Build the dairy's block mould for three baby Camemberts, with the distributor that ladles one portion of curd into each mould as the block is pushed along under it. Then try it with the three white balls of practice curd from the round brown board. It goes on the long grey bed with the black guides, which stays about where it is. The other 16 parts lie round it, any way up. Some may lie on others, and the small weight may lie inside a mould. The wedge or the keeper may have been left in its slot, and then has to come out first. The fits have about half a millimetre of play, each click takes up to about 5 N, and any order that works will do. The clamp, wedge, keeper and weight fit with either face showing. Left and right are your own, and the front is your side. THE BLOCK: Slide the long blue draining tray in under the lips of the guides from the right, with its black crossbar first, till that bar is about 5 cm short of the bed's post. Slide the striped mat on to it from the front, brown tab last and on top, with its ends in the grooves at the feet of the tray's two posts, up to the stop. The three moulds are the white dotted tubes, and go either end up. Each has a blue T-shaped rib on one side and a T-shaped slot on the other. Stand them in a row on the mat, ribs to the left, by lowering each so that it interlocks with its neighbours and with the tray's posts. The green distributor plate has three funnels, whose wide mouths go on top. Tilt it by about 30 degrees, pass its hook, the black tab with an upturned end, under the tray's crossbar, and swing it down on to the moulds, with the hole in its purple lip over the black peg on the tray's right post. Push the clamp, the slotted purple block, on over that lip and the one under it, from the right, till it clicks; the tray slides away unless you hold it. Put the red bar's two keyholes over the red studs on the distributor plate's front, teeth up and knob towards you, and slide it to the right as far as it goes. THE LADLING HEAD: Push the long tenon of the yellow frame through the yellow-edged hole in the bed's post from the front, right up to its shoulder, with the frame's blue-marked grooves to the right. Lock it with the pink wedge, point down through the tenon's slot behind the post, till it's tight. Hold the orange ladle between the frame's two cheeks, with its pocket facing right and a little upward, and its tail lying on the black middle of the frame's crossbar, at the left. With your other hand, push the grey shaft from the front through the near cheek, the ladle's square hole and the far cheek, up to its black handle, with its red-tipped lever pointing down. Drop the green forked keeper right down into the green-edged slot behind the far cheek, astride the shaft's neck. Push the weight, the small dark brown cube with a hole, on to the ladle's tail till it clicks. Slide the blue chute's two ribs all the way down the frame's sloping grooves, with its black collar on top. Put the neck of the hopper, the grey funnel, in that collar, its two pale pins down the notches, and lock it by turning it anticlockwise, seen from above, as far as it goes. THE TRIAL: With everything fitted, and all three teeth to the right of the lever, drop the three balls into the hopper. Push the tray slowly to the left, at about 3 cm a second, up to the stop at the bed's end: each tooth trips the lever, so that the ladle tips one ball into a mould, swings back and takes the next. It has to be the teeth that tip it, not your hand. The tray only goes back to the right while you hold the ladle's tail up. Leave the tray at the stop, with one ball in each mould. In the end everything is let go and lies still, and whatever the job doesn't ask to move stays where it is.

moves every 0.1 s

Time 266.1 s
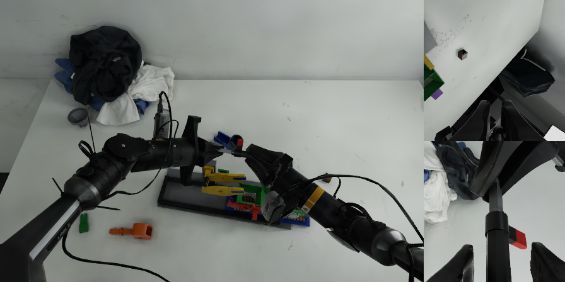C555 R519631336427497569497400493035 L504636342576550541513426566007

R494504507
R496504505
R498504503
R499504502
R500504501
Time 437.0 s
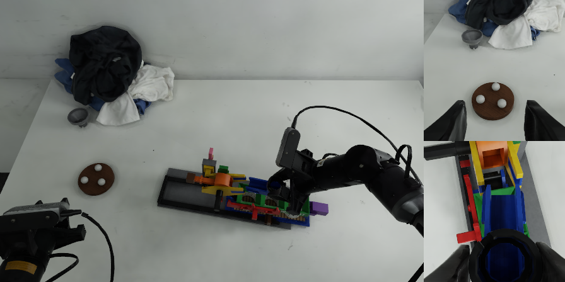C555 R535652327452584526536492593040 L425631308487540591599504513038

R499502503
R499502503
R499502503
R499501502
R499500502
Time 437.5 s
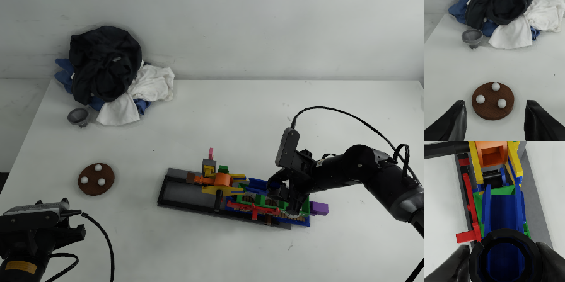C555 R535653327452584525536493593040 L425631308487540591599504513038

R499499502
R499499501
R499498501
R499498501
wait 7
R500499500501500499490
R499499500
R498500500
R499500501
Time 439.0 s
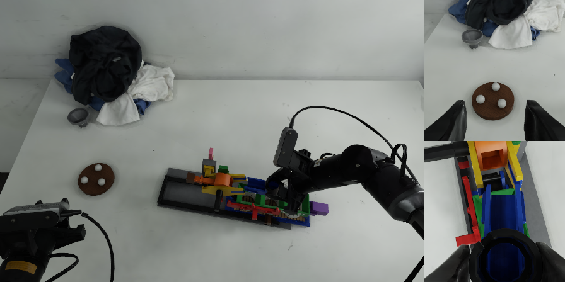C555 R534653327453584526536492593040 L425631308487540591599504513038

R499501501
R498501501
R498501501
R498502501
R499502501
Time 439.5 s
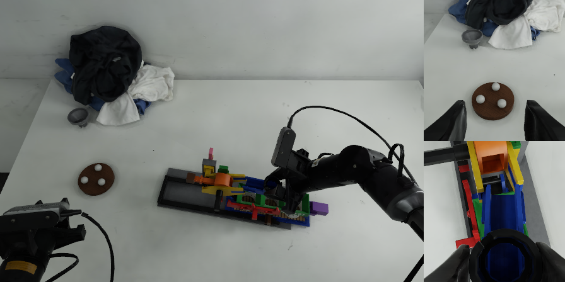C555 R533653328453584526536492593040 L425631308487540591599504513038

hold
hold
hold
hold
R500500500
R500499499
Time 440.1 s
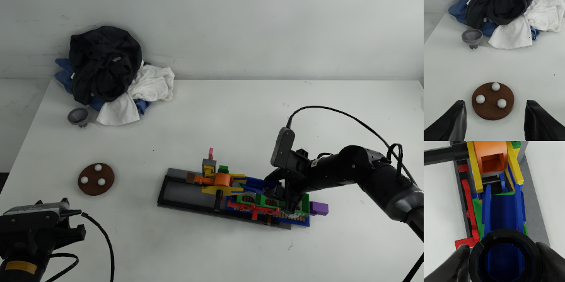C555 R533653328453584526536492593039 L425631308487540591599504513038

R500500499
R500500499
R500500498
R500500498
R501500498
R501500497
R501500497
R501500497
R501501497499499500490
R501502499498497500490
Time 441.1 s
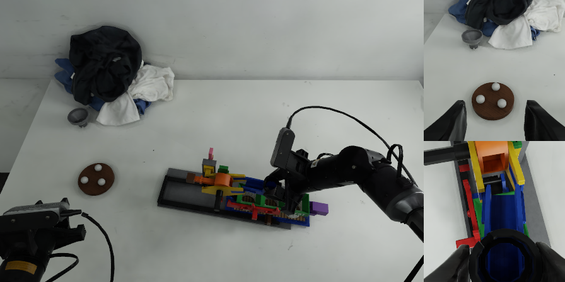C555 R533653327453584526536491593039 L425631308487540591599504513038

R501501500498496500490
R500501500497495500490
R500501501497495500490
R500500502497495500490
R500500502497494501490
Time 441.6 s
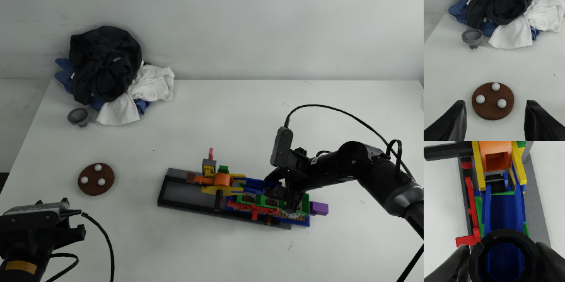C555 R533653328453585523532492594039 L425631308487540591599504513038

R500500502497494501490
R499500502497495501490
R499500502497495501490
R499500503497495501490
R499500503497494501490
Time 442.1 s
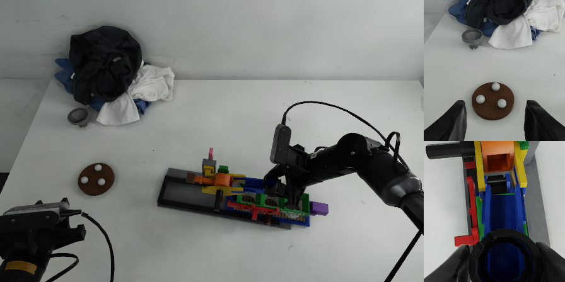C555 R533653329451585518526494596039 L425631308487540591599504513038

R498500503497494501490
R499500503497494501490
R498500502497495501490
R498501502497495501490
R497501502497496501490
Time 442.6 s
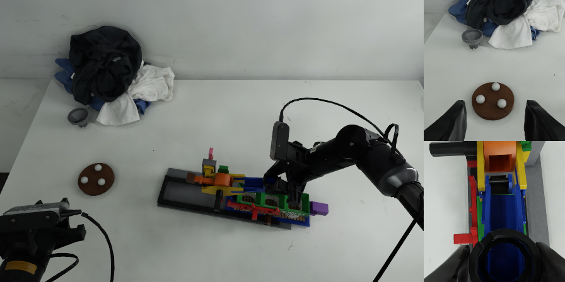C555 R533653330450586513521497598039 L425631308487540591599504513038

R497501502498496501490
R496502502498496501490
R496502502498495501490
R493503502498496501490
R500500500500500500490
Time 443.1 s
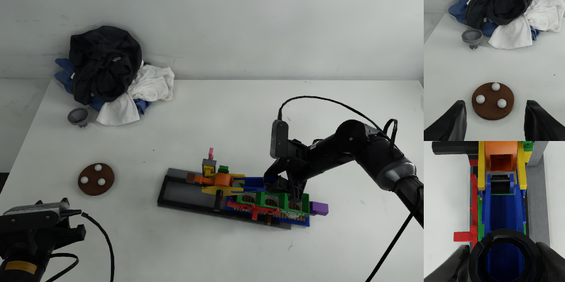C555 R533653331450586511518498598039 L425631308487540591599504513038

hold
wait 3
R500500500
R501500500500499501490
R503499499
R503499499
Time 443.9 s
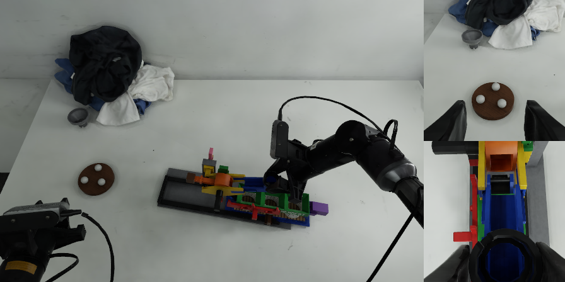C555 R533653331450586511518497598039 L425631308487540591599504513038

R503499498
R504499498499500501490
R504499498499501501490
R502499498500502501490
R502498498501503501490
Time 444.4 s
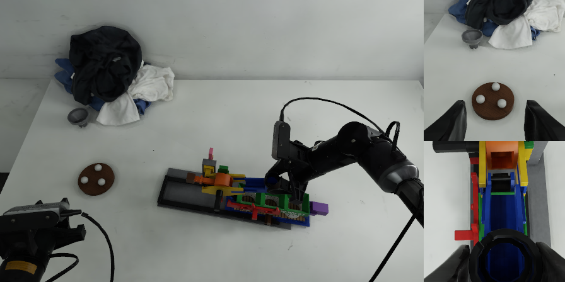C555 R534653330450586511518498598039 L425631308487540591599504513038

R501498498501504501490
R501498498501504500490
R500498499501504500490
R499498498501504500490
R500499498501503500490
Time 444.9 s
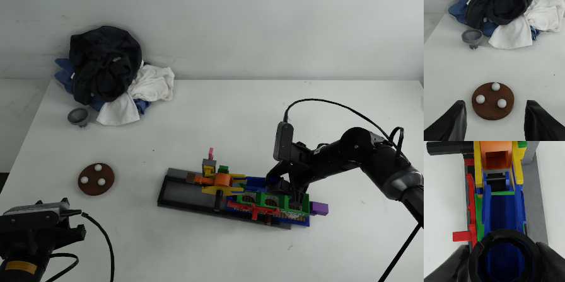C555 R534653330450585516524496597039 L425631308487540591599504513038

R500500497501503500490
R500500498501503500490
R500499498501504500490
R500499498501504500490
R500499498501504500490
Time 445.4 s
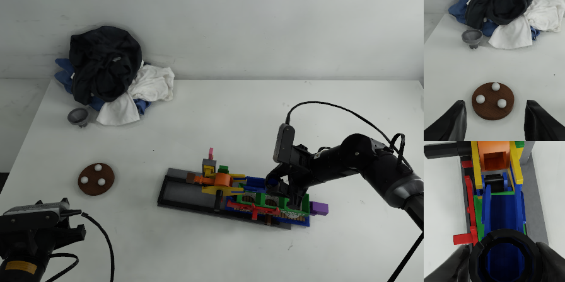C555 R534653329451585520529494596039 L425631308487540591599504513038

R501499498501503499490
R501500498501503499490
R501500497501503499490
R501500497501504499490
R500499498501504500490
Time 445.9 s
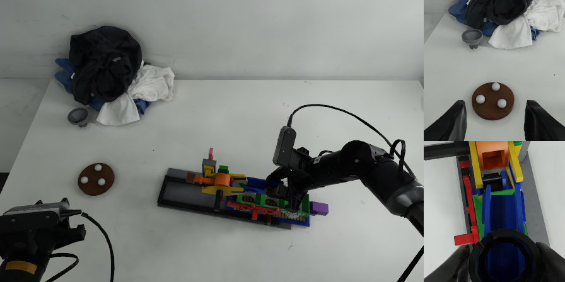C555 R534653328452585524534493594039 L425631308487540591599504513038

R500499498501504500490
R500499498501503500490
R500500499
R499500500
R499500501
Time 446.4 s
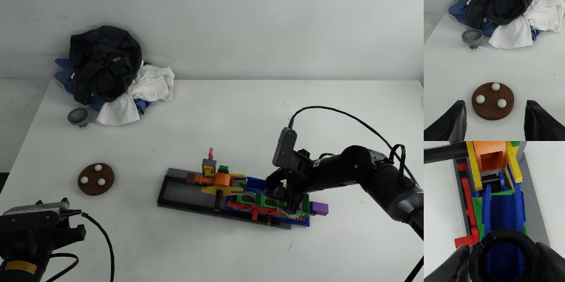C555 R534653328453584526537492593039 L425631308487540591599504513038

R498501501
R498501501
R498501501
R498501501
R498502501
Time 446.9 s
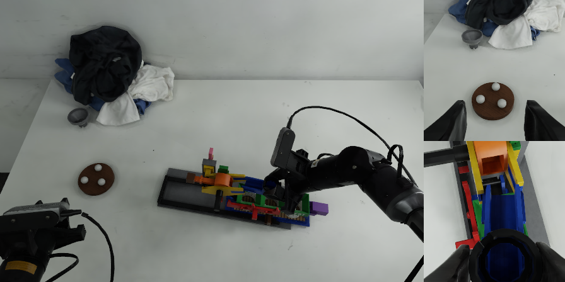C555 R533653328453584527537491593039 L425631308487540591599504513038

R499502501
R500502501
R500501501
hold
hold
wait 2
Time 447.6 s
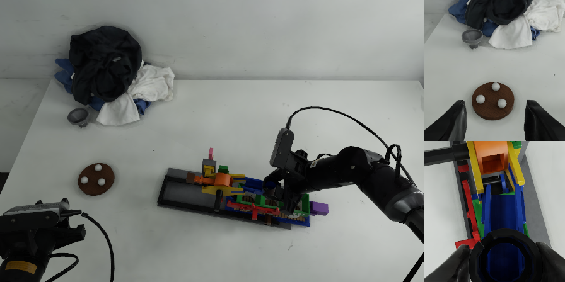C555 R533654328453584526537492593039 L425631308487540591599504513038

hold
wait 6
R500501499
R500501498
R500501497
R500501496499500499490
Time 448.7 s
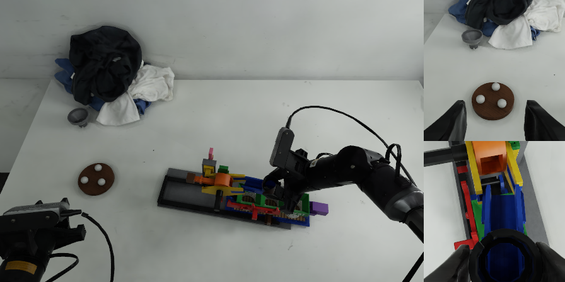C555 R532653328453584527537491593039 L425631308487540591599504513038

R500501496
R500501496
R501501496
R501501496
R501501497499498500490
R502501499498497500490
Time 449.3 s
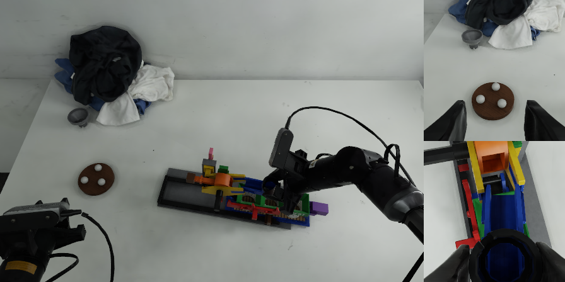C555 R532654327454585526537491593039 L425631308487540591599504513038

R502501499498496500490
R501500501498495500490
R501500502498495501490
R501500502498495501490
R500501502498495501490
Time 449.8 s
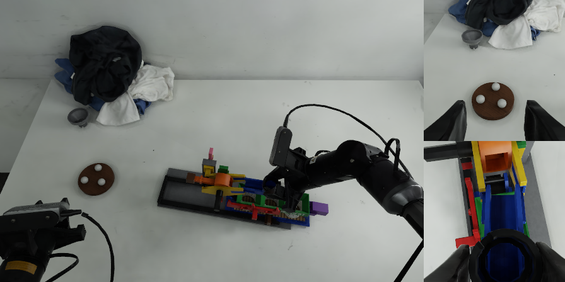C555 R533654328453585522531493595039 L425631308487540591599504513038

R500500502498495501490
R500500502498495501490
R500501502498495501490
R499501503498495501490
R499501503498495501490
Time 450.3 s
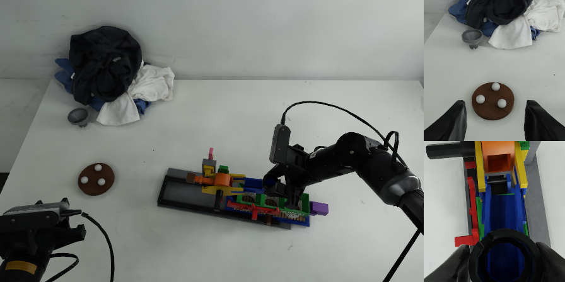C555 R533654329451585518526495596039 L425631308487540591599504513038

R499501503498495501490
R499501503498495501490
R499501503498496501490
R499501503498496501490
R499501502498496501490
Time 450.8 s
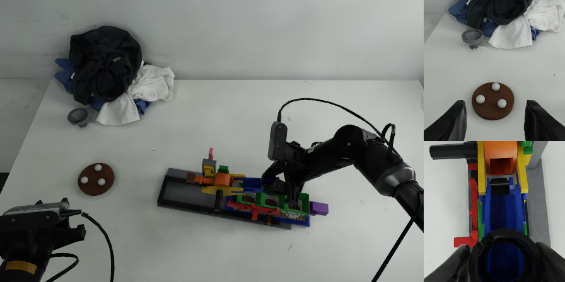C555 R532654330450586514521497598039 L425631308487540591599504513038

R500501502498496501490
R500502502498497500490
R500502502498497501490
R498502503
R496502503
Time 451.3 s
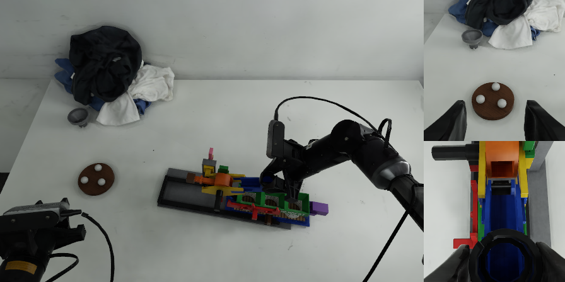C555 R531654331449586510517499599039 L425631308487540591599504513038

R495503503
R493503502
R493504502
R492504502
R492504502
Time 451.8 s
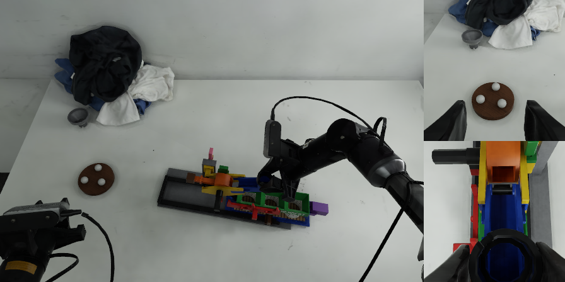C555 R529654331449586509516499599039 L425631308487540591599504513038

R492504502
R493504502
R494504502
R495504502
R495504502
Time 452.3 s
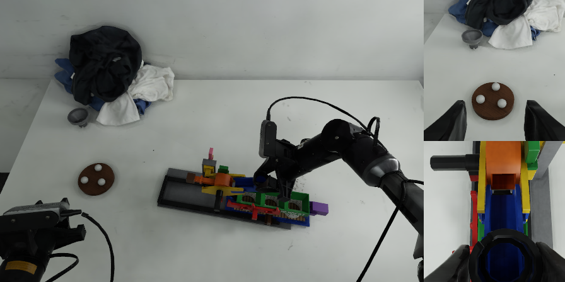C555 R528655332449586509516499599039 L425631308487540591599504513038

R495503502
R495503502
R496503502
R497503501
R497503501
R497503501
R497503501
R497503501
R498502501
R500500500
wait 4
R501499500
hold
hold
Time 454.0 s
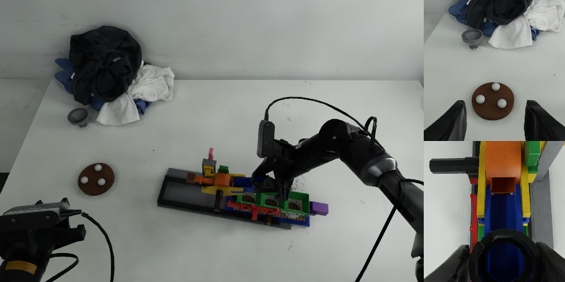C555 R527655332449586509516500599039 L425631308487540591599504513038

R501500500500500500514
R501500500500500500513
R501499500500500500509
R501498500
R501498500
R501498500
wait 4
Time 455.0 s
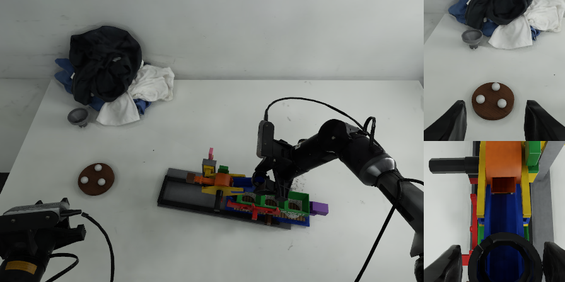C555 R527656332449586508516500599051 L425631308487540591599504513038

R505492499 L499496507498500500540
R510486498 L498493514495501501540
R517476498501503500500 L496486528493501501533
R524470499502506499500 L494482537492501502513
R532466503505515498500 L490481553490501501500
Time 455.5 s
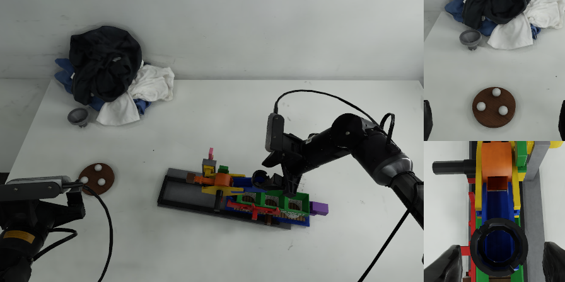C555 R531648332449585513520497598051 L424627318488547587599506511085

R538465506508523498500 L486482564489502501500
R543465507511530499500 L482490572489503500500
R546468505511533500500 L480498574489504500500
R547471503512534501506 L478509573489504499500
R548472501512534502506 L477515571490504499500
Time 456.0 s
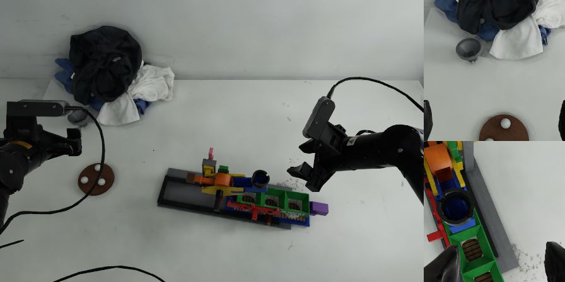C555 R546633333460581543555484582055 L417627349491561579600509505085

R549475496512533504500 L476522568491504498500
R549477493512533505500 L475528565492505498500
R549482488513533506500 L473535561492505498500
R549484485513533507500 L473539558493505498500
R548489481514532509500 L473545553493505497500
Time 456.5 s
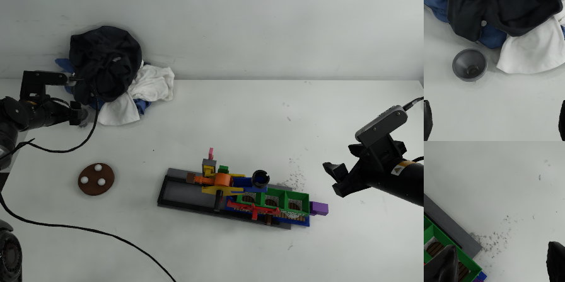C555 R564624327479568570586479546056 L406642376497570571600507498085

R548493478514531510500 L473549549494506497500
R546500473515530511500 L473553543495506497500
R544506470515530511500 L474556539495506497500
R538511471514526511500 L477550531496505496500
R533514474513523510500 L481544524497505496500
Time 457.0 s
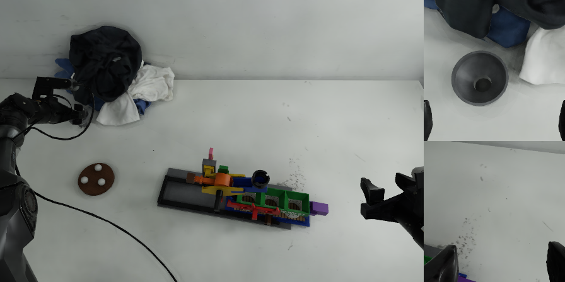C555 R580625315501552585599490506056 L396667393505576565599502490085

R525514479511517507500 L487532517499504497500
R519512484509514506500 L491522513500503498500
R515509489507510504500 L497513510
R512508492506508503500 L500508509
R509505496504505501500 L501502506
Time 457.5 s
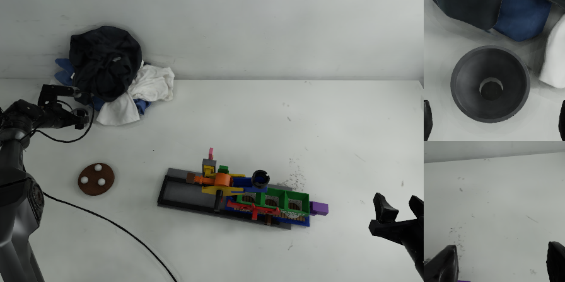C555 R586629309510544589599499490056 L393677398508577563599500487085

R506502498503503499500 L502497504
R504500500 L502494502
R504500500 L501493501
R503500501 L501494501
R502500501 L501494501
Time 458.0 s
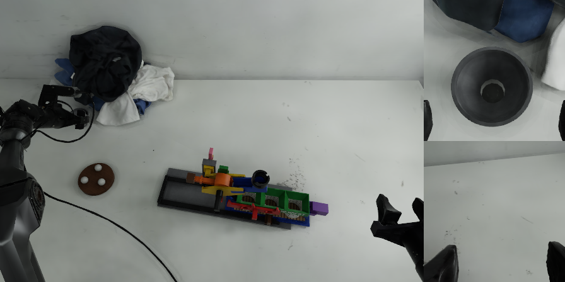C555 R587629308512542590599499487056 L393678398508577564599500487085

L502494501
L502496500
L501497500
L501497500
L500498500
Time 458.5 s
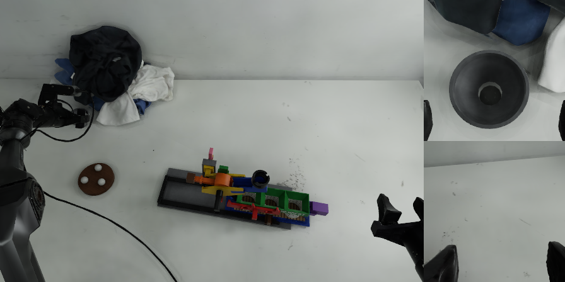C555 R588629308513541590599498487056 L394677399509577564599499487085

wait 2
L498500501500499500500
L496501503501498500500
L495502504501497500500
L494504504500496500500
L495509506500497499500
L497513507
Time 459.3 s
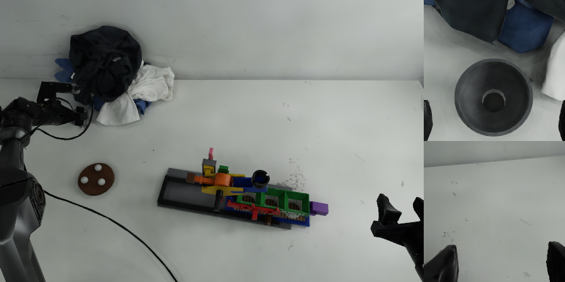C555 R587629308513541590599498487056 L393677400508575565599499489085

L498517508
L499517508
L498516509
L500516509
L500514507
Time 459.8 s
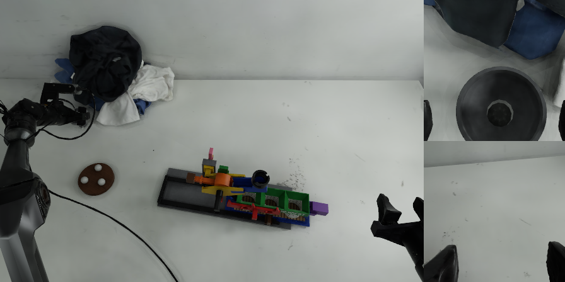C555 R587629308513541590599498487056 L392681404507575566599499490085

L501514505
L501512503
L500510501
L500509500
L500508500
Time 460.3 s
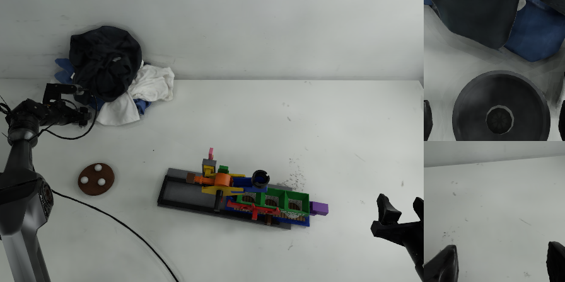C555 R587629308513541590599498487056 L392682405507575566599499490085

L500507499498500500470
L500507499498500500470
L501506499498500500482
L500505499499500500490
L500505499499500500490
